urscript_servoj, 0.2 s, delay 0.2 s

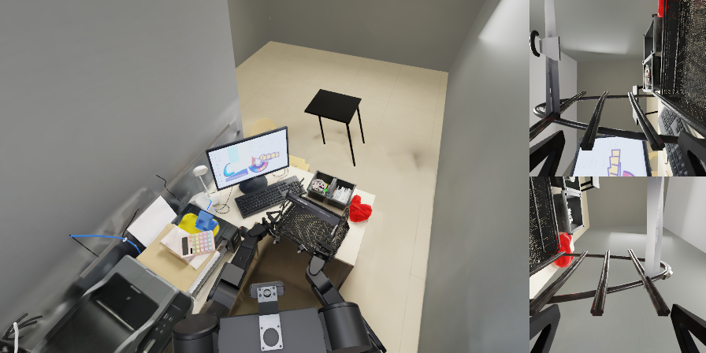R joints 3 24 20 -114 68 12 64, 399 -296 237, 82 -57 -1, 0 0 100, 95. L joints 34 4 -29 51 -77 8 32, 578 -94 188, 55 -84 1, 1 -1 -100, 99. Camera -113 0 1316, 66 -3 -75, -8 -100 -3
servoj([0.0591, 0.4191, 0.3483, -1.9928, 1.1874, 0.2029, 1.1084]) # right
rq_move(14) # right
servoj([0.5857, 0.0674, -0.5138, 0.8946, -1.3365, 0.1357, 0.5646]) # left
rq_move(3) # left

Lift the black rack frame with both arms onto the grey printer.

servoj([0.0161, 0.4307, 0.3224, -1.9489, 1.1645, 0.1980, 1.0897]) # right
rq_move(21) # right
servoj([0.6374, 0.0825, -0.5649, 0.7893, -1.3030, 0.1787, 0.5377]) # left
rq_move(8) # left
